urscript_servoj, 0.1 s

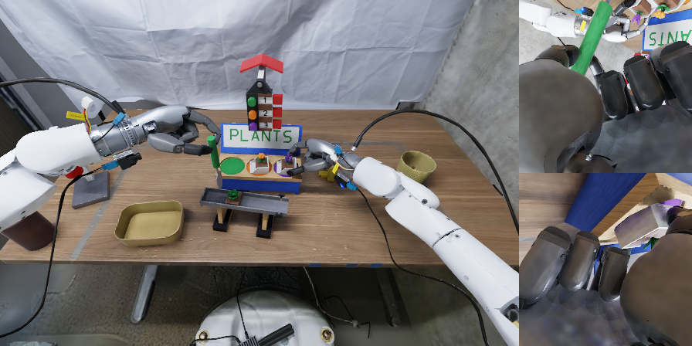R joints -48 -33 -21 -90 -22 8 16, 571 -61 87, 2 61 -79, -100 4 0, 49, tips -75 -137 221, -75 -199 222, -31 -144 124, -10 -148 122, 4 -150 110. L joints 62 56 3 -109 -16 -25 -31, 427 127 286, -21 -83 -52, 97 -25 1, 13, tips -47 149 222, -46 172 223, -23 143 133, -4 147 129, 10 155 118. Camera 42 15 612, 69 3 -73, 3 -100 -1
servoj([-0.8458, -0.5702, -0.3722, -1.5638, -0.3865, 0.1442, 0.2718]) # right
rq_move(123) # right
set_thumb([-0.075, -0.137, 0.221]) # right
set_index([-0.075, -0.199, 0.222]) # right
set_middle([-0.031, -0.144, 0.124]) # right
set_ring([-0.010, -0.148, 0.122]) # right
set_little([0.004, -0.150, 0.110]) # right
servoj([1.0831, 0.9777, 0.0539, -1.8938, -0.2791, -0.4412, -0.5403]) # left
rq_move(219) # left
set_thumb([-0.047, 0.149, 0.222]) # left
set_index([-0.046, 0.172, 0.223]) # left
set_middle([-0.023, 0.143, 0.133]) # left
set_ring([-0.004, 0.147, 0.129]) # left
set_little([0.010, 0.155, 0.118]) # left

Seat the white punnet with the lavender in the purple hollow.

rq_move(170) # right
set_thumb([-0.075, -0.136, 0.221]) # right
rq_move(255) # left
